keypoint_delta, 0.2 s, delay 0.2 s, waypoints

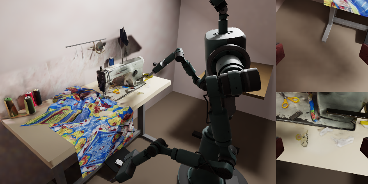R 114 527 1369, -63 70 34, 47 -1 88, 86. L -113 811 659, -64 75 19, 30 2 95, 86. Base. Camera 690, 0 45 89, 100 0 0

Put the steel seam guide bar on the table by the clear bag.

R499499500500501502501499501 L500500501500500499501500499 B503500504
